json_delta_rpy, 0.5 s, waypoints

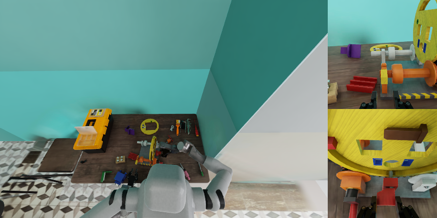R 353 40 93, 7 71 -70, 99 -11 0, 31. L 214 258 77, 99 -13 0, -13 -99 0, 27. Camera -48 -1 1192, 64 1 -77, 0 -100 -1

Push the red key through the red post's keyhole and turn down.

{"right": {"position": {"x": 0.4, "y": 2.4, "z": 0.0}, "rotation": {"roll": -0.2, "pitch": 0.1, "yaw": -0.1}, "grip": 0.00}, "left": {"position": {"x": 0.1, "y": -0.1, "z": 0.1}, "rotation": {"roll": 0.1, "pitch": -0.1, "yaw": -0.1}, "grip": 0.40}}
